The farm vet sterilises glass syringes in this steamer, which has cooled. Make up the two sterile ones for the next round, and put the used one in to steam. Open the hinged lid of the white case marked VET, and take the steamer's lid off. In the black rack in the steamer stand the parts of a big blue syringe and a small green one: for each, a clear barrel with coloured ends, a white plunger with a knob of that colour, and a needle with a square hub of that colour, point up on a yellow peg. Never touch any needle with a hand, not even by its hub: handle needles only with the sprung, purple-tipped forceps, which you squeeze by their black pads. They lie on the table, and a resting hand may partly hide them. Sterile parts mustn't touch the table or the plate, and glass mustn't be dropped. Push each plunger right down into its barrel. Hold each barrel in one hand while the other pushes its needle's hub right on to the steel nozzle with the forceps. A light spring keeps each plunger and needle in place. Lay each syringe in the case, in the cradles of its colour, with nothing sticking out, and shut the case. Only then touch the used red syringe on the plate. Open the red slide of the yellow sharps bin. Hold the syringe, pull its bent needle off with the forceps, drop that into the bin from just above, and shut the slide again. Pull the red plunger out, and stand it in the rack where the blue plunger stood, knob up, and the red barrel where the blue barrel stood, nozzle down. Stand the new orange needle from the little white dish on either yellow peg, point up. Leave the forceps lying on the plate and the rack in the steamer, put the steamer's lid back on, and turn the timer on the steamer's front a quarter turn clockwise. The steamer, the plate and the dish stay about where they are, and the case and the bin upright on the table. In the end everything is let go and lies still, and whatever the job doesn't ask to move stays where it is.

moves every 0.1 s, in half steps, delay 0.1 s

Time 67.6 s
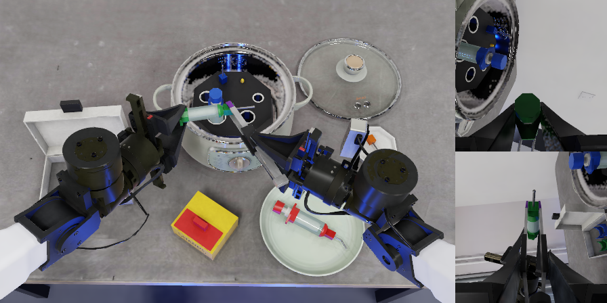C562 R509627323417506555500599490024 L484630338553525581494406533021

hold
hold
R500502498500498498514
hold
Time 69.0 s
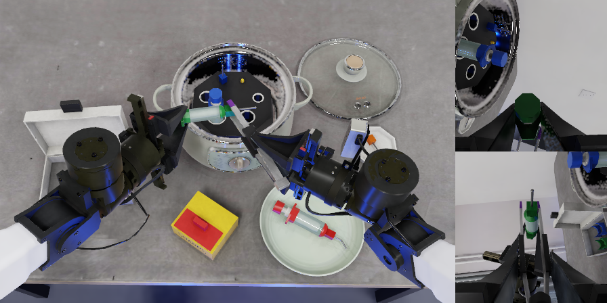C562 R509627322416506555501599489028 L485630337554525580494406533021

R513496475
R516500469
R516502469
R508506500503496486500 L492506492499510514490
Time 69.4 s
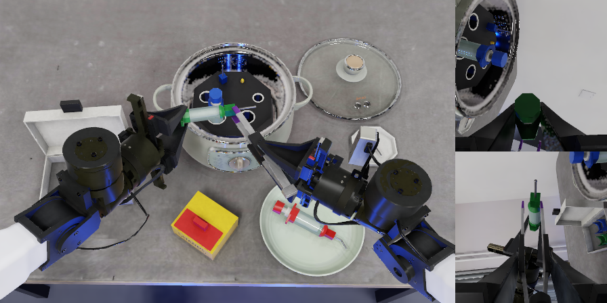C562 R512626318416505555500600491028 L485630337554525580494406533021

R499510528511492471500 L485510485499520526490
R496516542514490461500 L487512479500528534490
R494518540516488459500 L489514479500532536490
R496520540516488461500 L489514477500532536490
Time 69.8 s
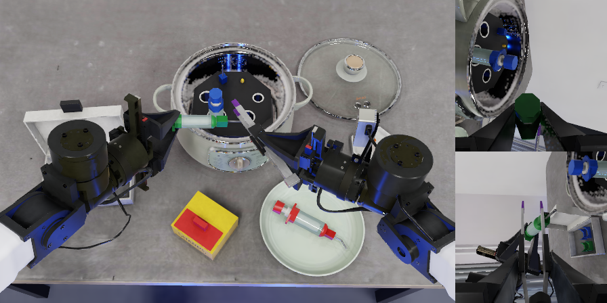C562 R512626323416516552517598498028 L481632336557534575512407534021

R496520540516488461500 L487514477500532536490
R496520542516488461500 L487514477500532536490
R496522542516488459500 L485516477500532534490
R496526540516488459500 L485516475500532534490
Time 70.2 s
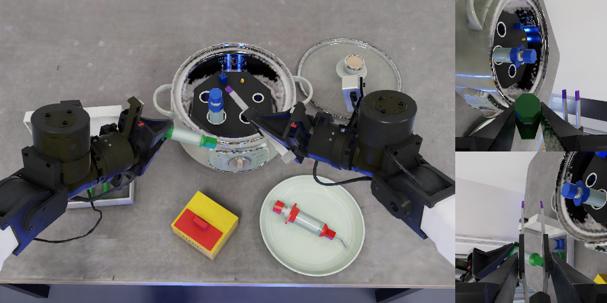C562 R511628332418531548540591510028 L478634332561548564538412530021

R498526540516490459500 L485516477502532534490
R500528542516490459500 L483514477502532536490
R500528544516490459500 L483516477500532536490
R498530542516490459500 L483516477500532534490
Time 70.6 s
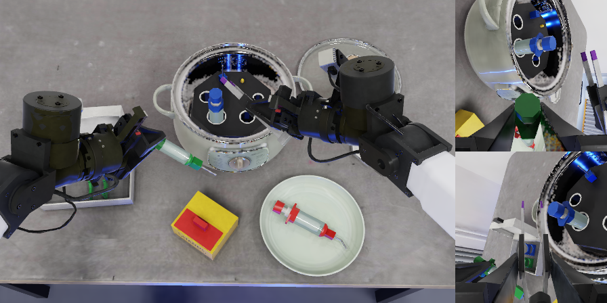C562 R510631341425547546562575525028 L473637328558563551564425519021

R498532540516490459500 L481516479500532534490
R498532540516490461500 L481516479500532534490
R500534540514490461500 L481516479500532534490
R500536538514490459500 L479518481500530534490
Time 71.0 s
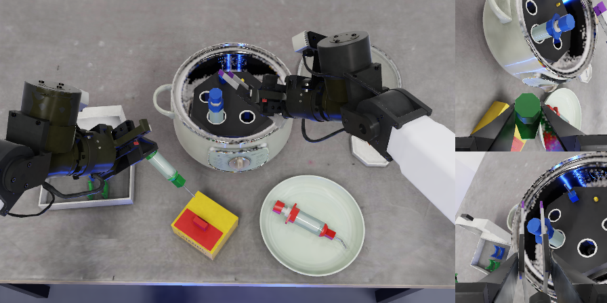C562 R510635348433557547574558535028 L470640325554574541579439507021

R500538538516490459500 L475516483500530536490
R500540536516490459500 L475516483500530536490
R502540536516490459500 L475518483500530536490
R500542532514490461500 L477518483500530534490
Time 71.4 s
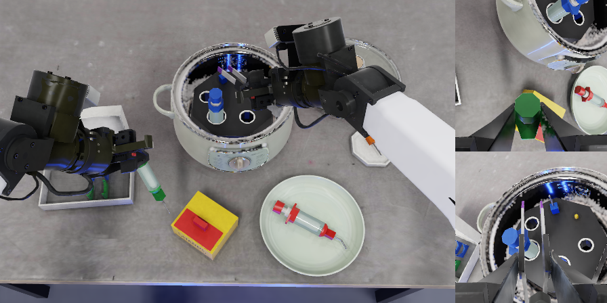C562 R509641357447568550583530547028 L465644323541586531591461490021

R501542528512492463500 L479516485500528530490
R501532520509494474500 L485510489499520522490
R501528514505496482500 L490506493499514516490
R499526512503498488500 L494504494499512512490
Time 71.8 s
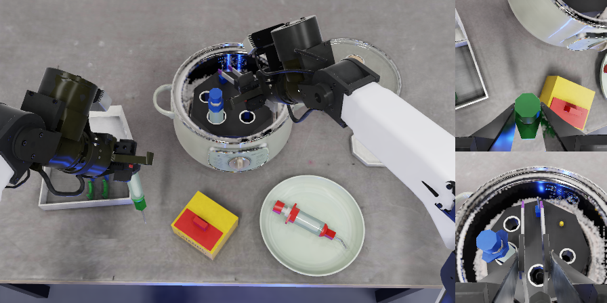C562 R509645360456573552584514552028 L462646321532591527594474478021

R497528510503498490500 L494506494499510512490
R497524512503498490500 L496504494499510510490
R497522512504500492500 L496502494498508508490
R497522510502500492500 L496502494498508508490
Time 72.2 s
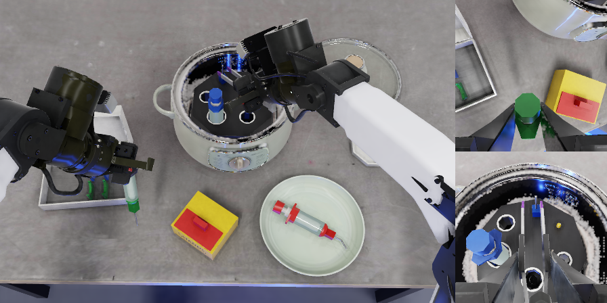C562 R509649362459574553584507554028 L461647321527593525594480473021

R497522510502500492500 L496504494498508508490
R498518508502500494500 L498502494500506506490
R498512504 L500500496
R498508502
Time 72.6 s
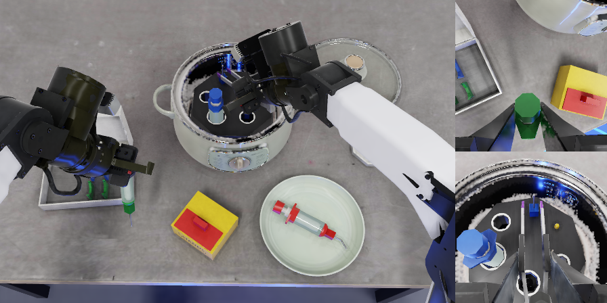C562 R509651363461575554583503555028 L460647320524594524594484469021

R498510502
R500510502
R500510502
R500510500
R500510500
R500510500
R500508502
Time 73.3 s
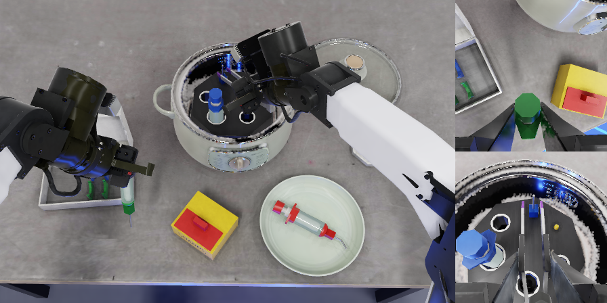C562 R509651363461575554583503555028 L460647320524594524594484469021

R500508502
R498508500
R500506500
R500506500
R500506500
R500506500
R500506500
R500506500
R498504502
R498504500
hold
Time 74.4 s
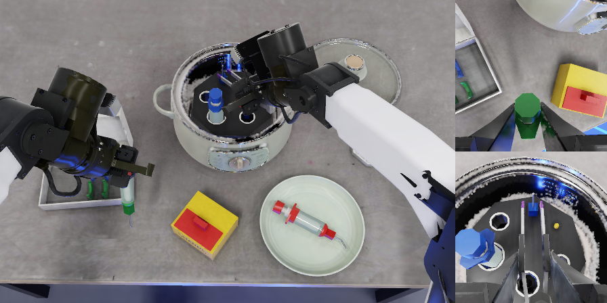C562 R509652363462575554584503555028 L460647320524594524594484469021

hold
hold
R498506504 L490508499499510514490
R496514506500502498500 L482514495499520526490
R494520508500502496500 L474520495500526534490
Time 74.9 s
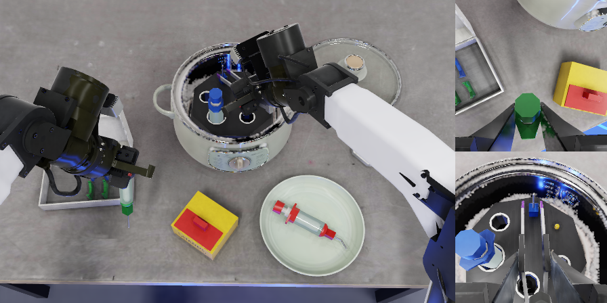C562 R508653364462575554584502555028 L459649319518596522593491463021

R494522508502502494500 L474520497500528534490
R494516508 L474520499500528536490
R496512508 L474520499500528536490
R498508506 L472520501500528536490
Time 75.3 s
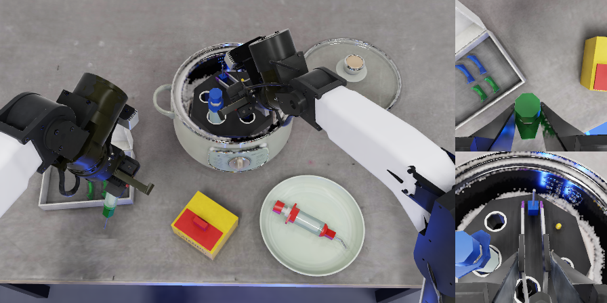C562 R507656365465576555584500554028 L455652319501598521584510447021

R500504502 L472522503500528536490
L474524505498528536490
L474522507498528536490
L474522509500528536490
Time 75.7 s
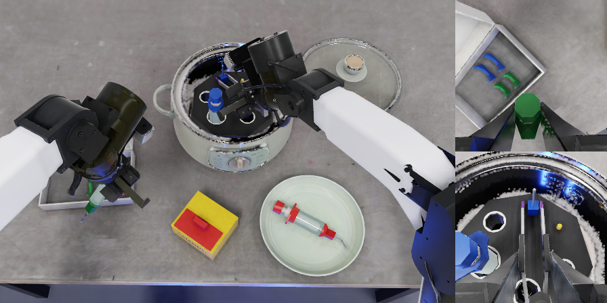C562 R507657365465576555584500554028 L451656320483596522569527433021

L477522511500528536490
R500500502500500500484 L479522513500528536490
R502500502500500500484 L479520515500528536490
R500500500500500500489 L479518517500526536490
